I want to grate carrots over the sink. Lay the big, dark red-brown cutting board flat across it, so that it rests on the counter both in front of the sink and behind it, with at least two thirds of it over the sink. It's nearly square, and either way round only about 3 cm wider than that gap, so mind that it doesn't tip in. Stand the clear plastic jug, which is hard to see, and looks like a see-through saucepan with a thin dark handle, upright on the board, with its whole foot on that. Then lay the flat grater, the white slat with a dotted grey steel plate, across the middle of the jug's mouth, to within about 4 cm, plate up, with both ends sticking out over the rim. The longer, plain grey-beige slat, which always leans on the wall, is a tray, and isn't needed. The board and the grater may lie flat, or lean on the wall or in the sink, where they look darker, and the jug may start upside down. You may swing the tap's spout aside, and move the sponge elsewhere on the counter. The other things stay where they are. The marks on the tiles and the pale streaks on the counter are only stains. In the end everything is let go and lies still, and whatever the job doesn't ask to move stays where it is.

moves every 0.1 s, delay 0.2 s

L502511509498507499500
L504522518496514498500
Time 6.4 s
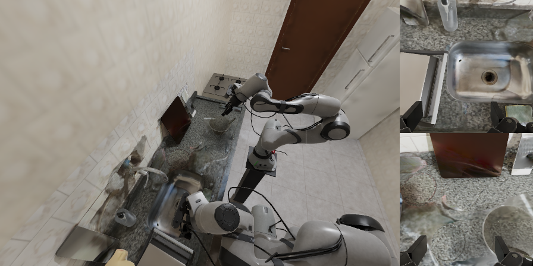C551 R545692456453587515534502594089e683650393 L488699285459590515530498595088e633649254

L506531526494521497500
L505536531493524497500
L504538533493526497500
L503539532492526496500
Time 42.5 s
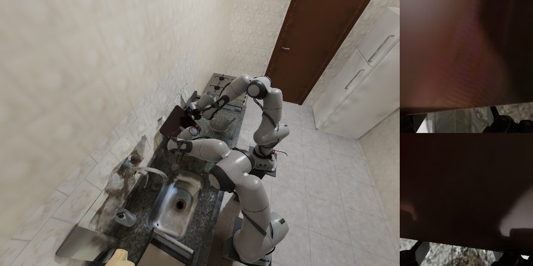C551 R476756504447584514420445524084e595639457 L450758425451583525579555472080e539651324

R484509427492497494500 L531483539507507493500
R482507430493497496500 L529481542508507495500
R485507423492497494500 L531483534507506493500
R485507427493497495500 L531482538508506494500
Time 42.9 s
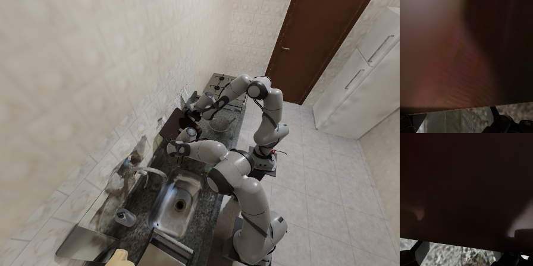C551 R478758499453588511416452526084e594637453 L452760420457588522583548471080e537649320

R483505431493497496500 L530481542508506496500
R486507423493498494500 L532483534507506494500
R486507428493498495500 L531482538508506495500
R484505431494498497500 L529481542509506496500
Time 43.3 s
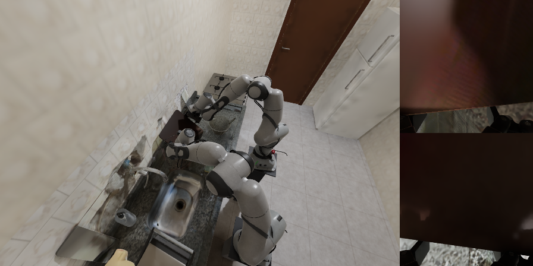C551 R480759495458590509414457527084e593636451 L453761415462590520585543470080e536647317

R481503437494498499500 L526479548510506498500
R488505428493498496500 L532481538508506495500
R487505430493498497500 L531481540508506496500
R492506419493498494500 L535483528507505494500
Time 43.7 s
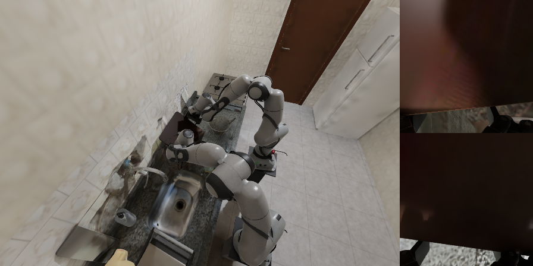C551 R482760491462592508412461527084e593635449 L455762411466592519587539470080e536645315

R488504424494498496500 L531481534508505496500
R486503430494498498500 L529480539509505497500
R484502435494498499500 L527479544509505498500
R492503427494498497500 L533480536509505496500
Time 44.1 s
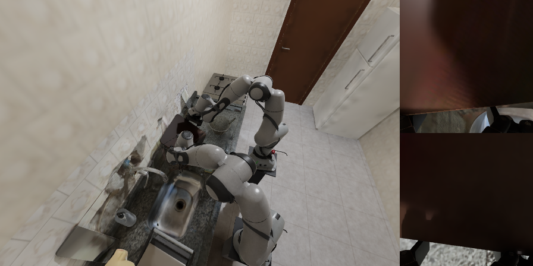C551 R485761485467594506410467528084e594633446 L458763406470594517589534469080e536643312

R490503429494498498500 L531480538509505497500
R495503419493498497500 L535480527508505496500
R491502425494498498500 L530479533508505497500
R492501425494498498500 L531479532508505497500
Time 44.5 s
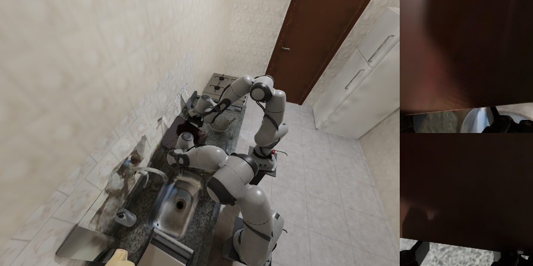C551 R488762481470595505409470528084e594632444 L461764402473595516590530469080e537641310

R496501420494498497500 L535479527508505497500
R493501425494498498500 L532479532508505498500
R498501420494498497500 L536479525508504497500
R493500428495498499500 L531478533509505498500
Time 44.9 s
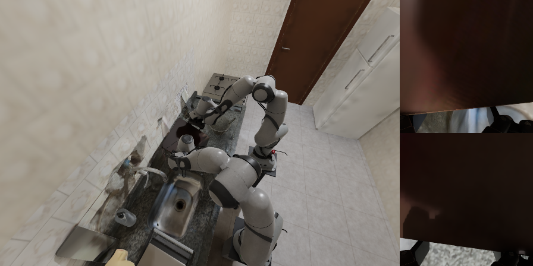C551 R491762476473596504408473529084e596630441 L465764396476596515591527468080e538638306

R495500426495499498500 L532478531509505498500
R498500421495499498500 L534478526508505498500
R494500427495498499500 L530479531508504498500
R498500422494498498500 L533480525508504498500
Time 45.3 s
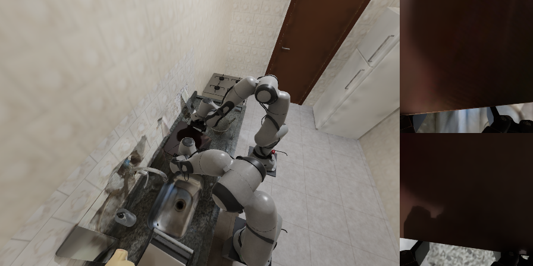C551 R496763468477597503407477529084e598628436 L470764389480597513592523468080e541635302

R499499422495498498500 L533480525508504498500
R495499429495498498500 L529480532508504498500
R497498426495498498500 L531480527508504498500
R500499423495498497500 L534480522507504497500
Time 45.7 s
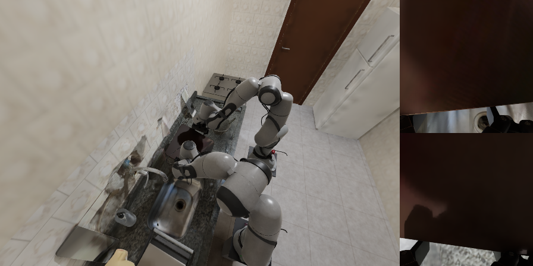C551 R501763460480598501406481530084e600626431 L475764381484598511593519467080e544632298

R496499428495498498500 L530480528507504498500
R496499428495498498500 L529479527507503499500
R497498424495498498500 L530480522507503498500
R500499418494498497500 L531481515506503497500
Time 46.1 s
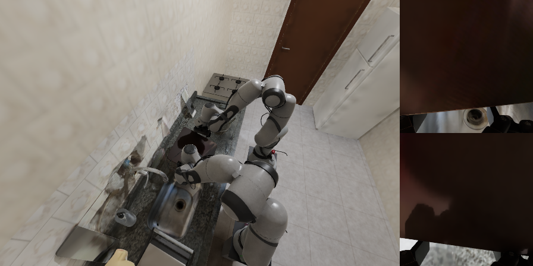C551 R506763453484599500406485530084e603624425 L480765373488599510593515467080e547629294

R495499425494498498500 L526481522506503499500
R493498428495498499500 L524481524506503499500
R491499426495499499500 L522482521506503499500
R491501419494499498500 L521485513505503498500
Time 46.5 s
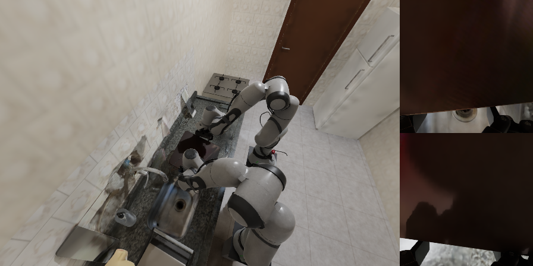C551 R511763444488599498405489530084e605623419 L485765364491599509594511467080e552626290

R487500425495499499500 L517484520505503499500
R486500427495499499500 L515484521505503499500
R483500424495499499500 L511486518505503499500
R481500432495499500500 L510486525505503499500
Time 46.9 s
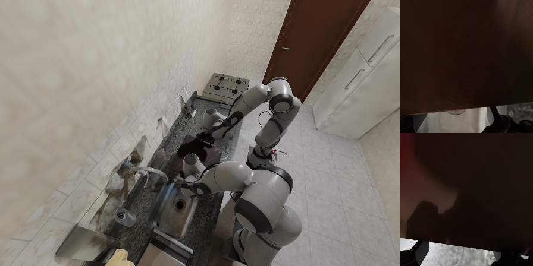C551 R515764435492600497405493530084e607623415 L488766355495600507594507467080e555625287

R479501425494499500500 L507488518505503499500
R478501423494500500500 L506489516504503499500
R477501430494500501500 L505488523504503499500
R474502424494500501500 L503490517504503499500
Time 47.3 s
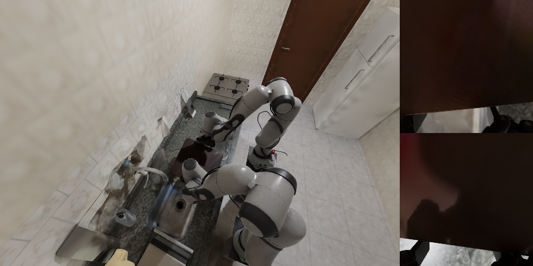C551 R516765427494600496405496530084e607623413 L489767348497600507594505467080e558624285

R474501433494499501500 L504488525504503499500
R472503425494499501500 L502491517503503499500
R471501433494499502500 L503489524504503499500
R469501427493499502500 L501490518503502499500
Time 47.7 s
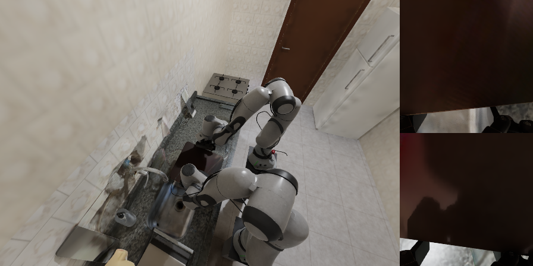C551 R516766421496600496405497531084e606623413 L489768341499600506594503467080e559623284

R468499434493498503500 L501489525504502499500
R466500426492498502500 L500491517503502498500
R467499432493498503500 L500490523503502499500
R468498437493498503500 L501489528503502499500
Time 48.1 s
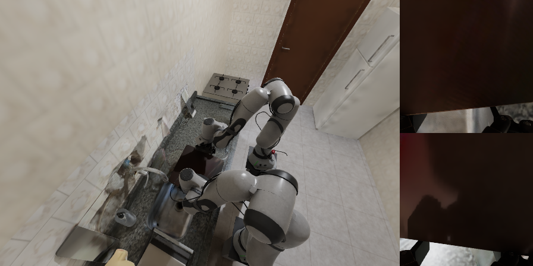C551 R516768414498600496405499531084e605623414 L489769335501600505594501466080e559623282

R467498430492499503500 L500491520503502498500
R468497434493499503500 L501490525503502499500
R467498425492499503500 L500492516502502498500
R467496432493499503500 L501491522502502498500
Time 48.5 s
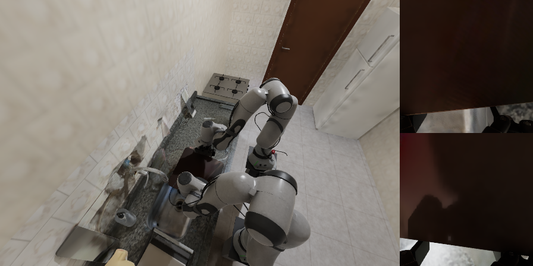C551 R516769408499600495405501531084e602624415 L488770329502600505594499466080e559623281

R466498423492499502500 L500493514502502497500
R466497430492499503500 L500492520502502498500
R467496435492499504500 L501491526503502499500
R466497428492499503500 L500494519502502498500
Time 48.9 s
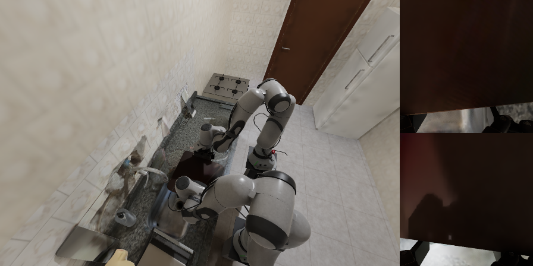C551 R515770403501600494405502531084e600624417 L488771324504600504594498466080e558623281

R467496433492499503500 L501493524502502498500
R467495436492499504500 L501492527502502498500
R467496433491499504500 L501493524502502498500
R461499425491500503500 L495497516502502496500
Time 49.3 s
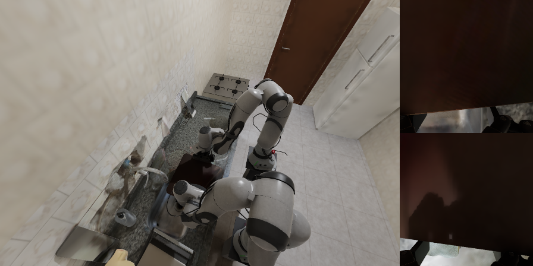C551 R514771397502600493405504531084e597625418 L487772318506600503594496466080e558623280

R462498427491500503500 L496497519502502497500
R463497432492500503500 L497496524502502497500
R460499427491500502500 L494501520501502496500
R463498433491501503500 L495500526501502496500
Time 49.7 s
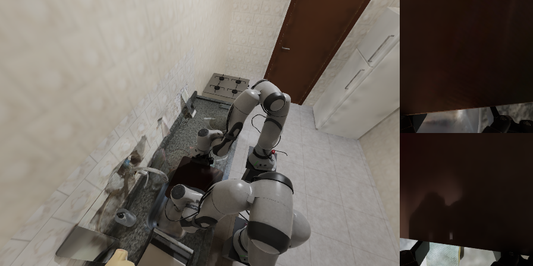C551 R512772392503600492405505531084e594627419 L486773312507600503594494467080e557623279

R464497436491501503500 L495500529501503497500
R466496439491502504500 L495499533501503497500
R457499434491502502500 L486503530501503496500
R458498435491502503500 L487502531501504496500
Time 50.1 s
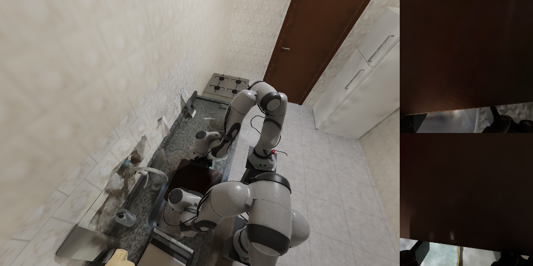C551 R511774388505600491405507529084e590629421 L485774308509600503594493468080e556623278

R459497436491502503500 L489501532501504497500
R454501431490503502500 L483505528501504495500
R457499434491503502500 L487504531501504496500
R460498436491503503500 L489502533501504496500
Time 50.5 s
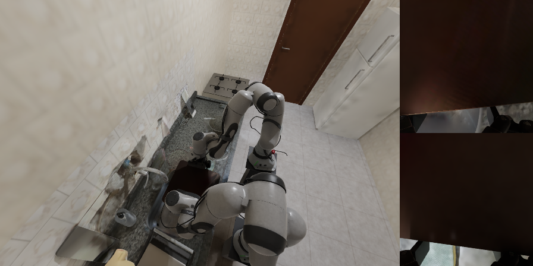C551 R508775386507599491405509529084e586631422 L482775306511599503594491468080e553624278

R451501435491503502500 L481506534501503495500
R455500438491503503500 L484504537501503496500
R458499439491503503500 L487503538501503496500
R450503436491503502500 L480506536501503495500
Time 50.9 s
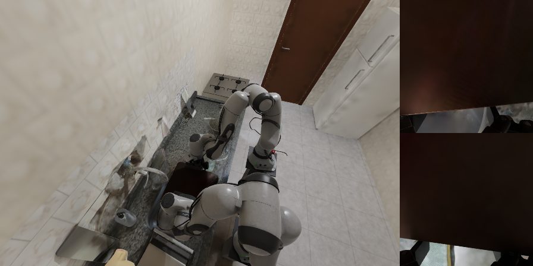C551 R504776383509599490405511529084e582633423 L478776304513599503594489468080e549625278

R455501438491503503500 L485505538501503495500
R458500438491503503500 L488503538501503496500
R453502436491503503500 L483506538501503495500
R457500438491503503500 L488504539501503496500
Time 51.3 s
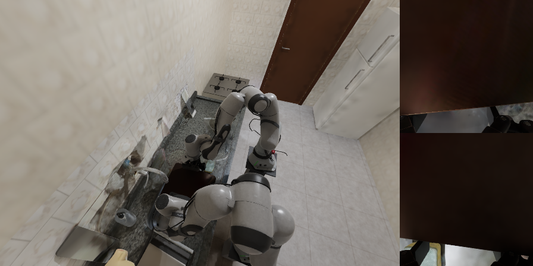C551 R500777382510599490405513529084e577636424 L474778302514599502594487468080e544627279

R460499439492503504500 L491502540502503496500
R457501437491504503500 L487504540502503495500
R461500438492504503500 L491502541502503496500
R463499439492503504500 L493501541502503496500
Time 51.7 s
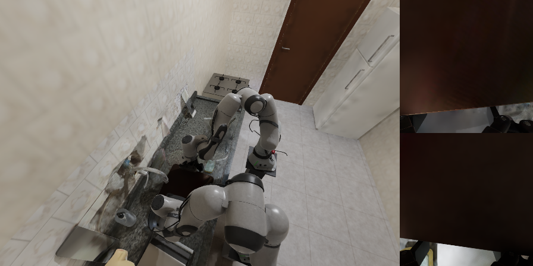C551 R495779381512599488405515529084e573640425 L470779301516599501594485468080e540629280

R460500438492503504500 L491503541502503496500
R463499439492503504500 L494501542502503496500
R460500437491504503500 L490503541502503496500
R463499438491504504500 L493502542502503496500
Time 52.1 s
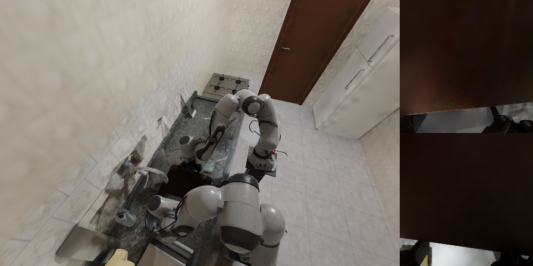C551 R493780380513598488406516529084e571642425 L467780301517598501593484468080e537630280

R461500437491504503500 L492503542502502496500
R464500438492503504500 L495502543503502496500
R462500438492503504500 L494502542503502496500
R462500437492504504500 L493501542503502496500
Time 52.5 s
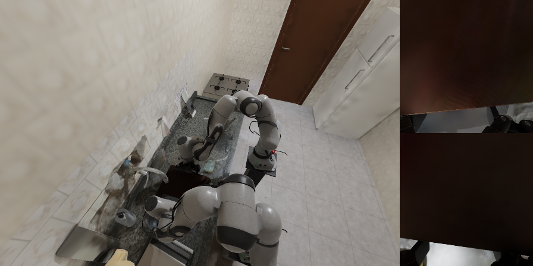C551 R490780379514598487406518529084e568644426 L464782300518598500593483468080e534632280

R465499438492504504500 L495500543503502496500
R465500438492504504500 L495501544503502496500
R465500439492504504500 L495501544503502496500
R464500438491504503500 L495502544503502496500
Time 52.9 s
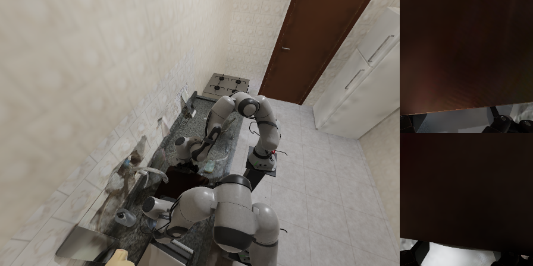C551 R487781379515598487406518529084e566646425 L462782299519598500593482468080e532633280

R463501438491504503500 L494502544503502496500
R465500438491504504500 L496501544503502496500
R467500439492504504500 L497500545503502496500
R470499439492504504500 L500499546503502496500
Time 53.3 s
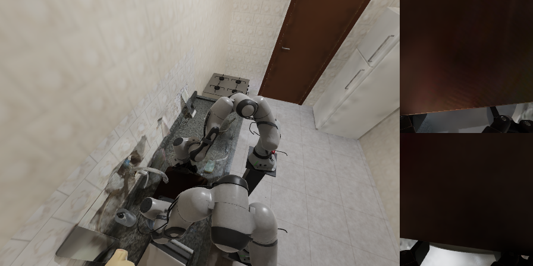C551 R485782378516598487406519529084e564648425 L460783298520598500593481468080e530634280

R471498440492504504500 L502498546503502497500
R472498440492504505500 L503498546503502497500
R473498440492504505500 L503498546503502497500
R473497440492504505500 L504498546503502497500
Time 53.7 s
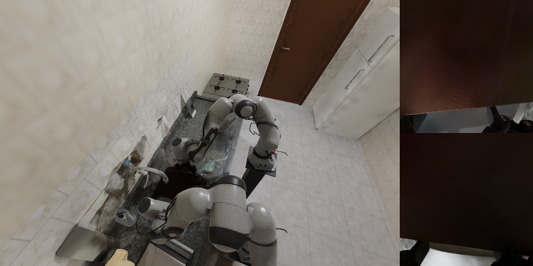C551 R484782378517598487406520529084e563649425 L458784298521598500593480468080e528635281

R473497440492504505500 L504498546503502497500
R473497440492504505500 L504498546503502497500
R473497440492504505500 L504498546503502497500
R472503440492504505500 L502503546503502497500
R470508441493504505500 L501509546503502498500
R470513440493504506500 L501514545503502498500
R470516440493504506500 L501518545503502498500
R470518439492504506500 L501520544503502498500
R469518439492504507500 L500521544503502498500
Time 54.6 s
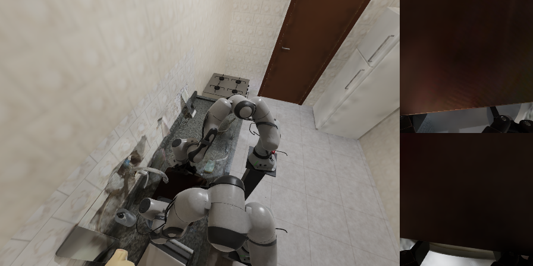C551 R484785378518598488407521529084e562651425 L459786298522598500593480468080e527636281

R469517441492504507500 L498519542503502499500
R469515443492504507500 L496517540503502499500
R470512447493504507500 L495513538503502499500
R470509449494504506500 L494510536503502499500
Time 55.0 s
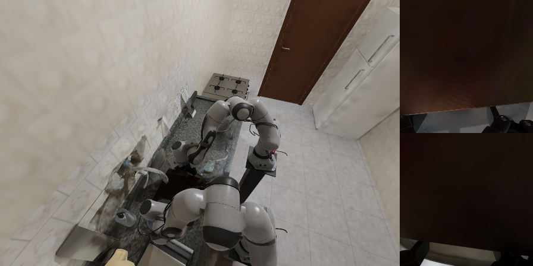C551 R485790378519597488407522529084e559654425 L459791298522597499592479468080e524639281

R471506452494504506500 L494507534503502499500
R472506454494503506500 L493506532503502500500
R473506457495503506500 L493506530502502500500
R475507460495503505500 L492506528
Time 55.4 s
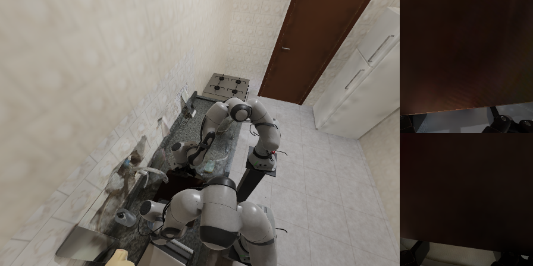C551 R484793377519597487407522529084e558656424 L458794297523597499592478468080e522641282

R475506460495503505500 L492506528
R475505460495503505500 L492505528
R475503460495503506500 L493504528
R475502461496503506500 L493503528
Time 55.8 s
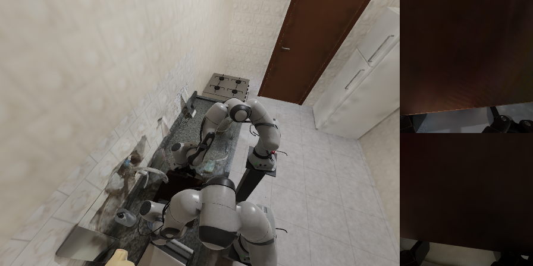C551 R484794377519597487407522529084e557656424 L458795297523597499592478468080e521641282

R475502461496503506500 L493503528
R475502461496503506500 L493503528
R476502461495503506500 L493503528
R476502461495503506500 L493503528
R476502461495503506500 L493503528
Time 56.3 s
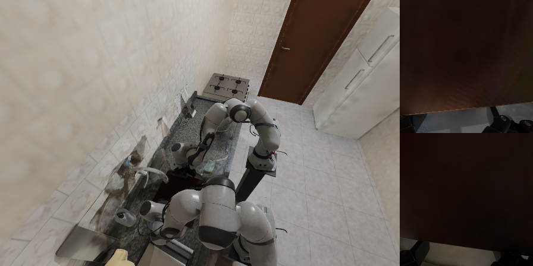C551 R484794377519597488407522529084e557657424 L458795297523597499592478468080e521642282

R481502469497503505500 L494502522
R485503477498502504500 L495502516501501500500
R490504485499501503500 L496501510500500501500
R495504494500500502500 L497501504
R498504499 L498500500
R501503505502500501500 L498499495499499501500
R502501506 L496497493
R503500509 L493495491
R504484510 L490480490
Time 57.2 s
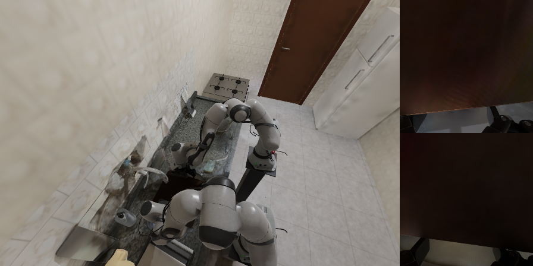C551 R484794377519597488407522529084e557656424 L459795297523597499592478468080e521641282

R504468511 L488465488
R507457517501500501495 L491451486500499502500
R511451521500500500495 L494442483500498503500
R517461531500499499490 L501442481502498504500
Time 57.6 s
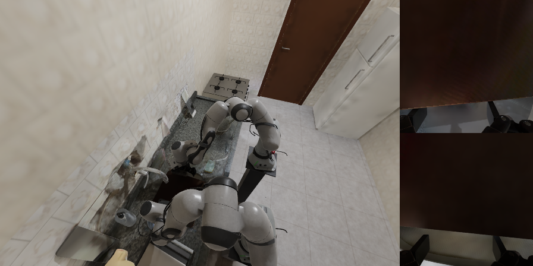C551 R484790380519598489407521530083e560654425 L459792296522597499592478468080e524639281

R520473539500499499494 L508446480503497505500
R522484543500500499495 L512451480504496505500
R523491543499500498493 L516454482506495505500
R523492543499500498493 L517455483506495506500
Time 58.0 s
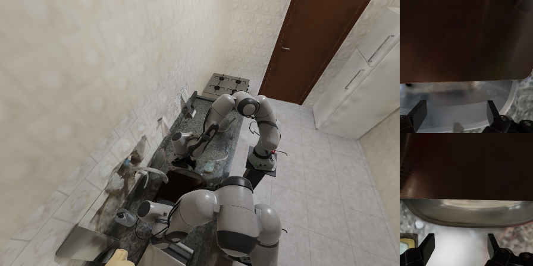C551 R486777389519598489407521531072e567645427 L460777293519598501594483470080e535631278

R521492542499500498495 L517454482506495507500
R516493531 L512463485505496506500
R516493531499499499493 L512462485505496506500
R517493533500499499493 L512461485506496506500
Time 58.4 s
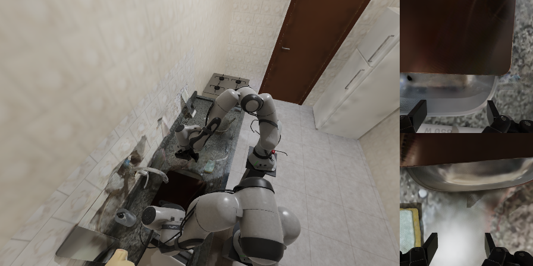C551 R491775403521597489408523533065e573641430 L466765289513599507596489473080e549625274

R518492539500500499495 L513458484506495506500
R515494532 L509464486505496505500
R515493534500500500493 L510462486505496506500
R516493536500500499493 L511460486506496506500
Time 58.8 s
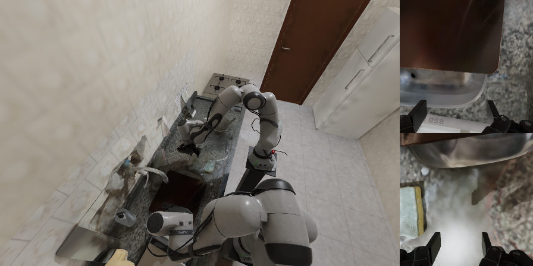C551 R494773412522597488409524533058e576639432 L470757287508599512597495476080e562622272

R517492541500500499495 L513457484506495507500
R514494533 L510463485505496506500
R514494534499500499493 L511461485505496506500
R515494536499499499493 L512460485506495506500
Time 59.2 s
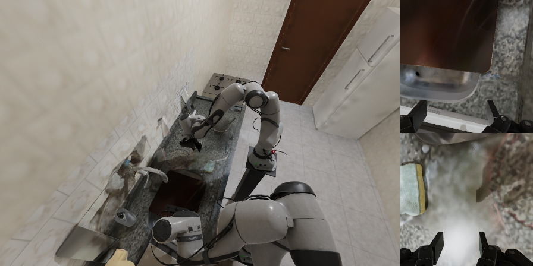C551 R498770425522597488410525535051e581636434 L476747283502598518598502480080e578621269

R516493540499500499495 L513456484506495507500
R513494533 L509462485505496506500
R514494534 L510461485505495507500
R515494535500499499500 L511459485506495507500
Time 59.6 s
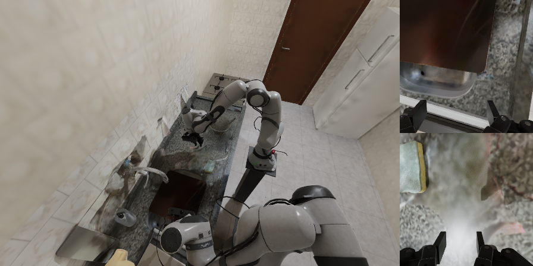C551 R502768436523596487410526536044e584634436 L480738281496597523598507484080e592623267

R516493540500500498500 L513456483506495507500
R513495532 L510462484505495506500
R512494535 L511460484505495506500
R511494537 L512458483505495507500
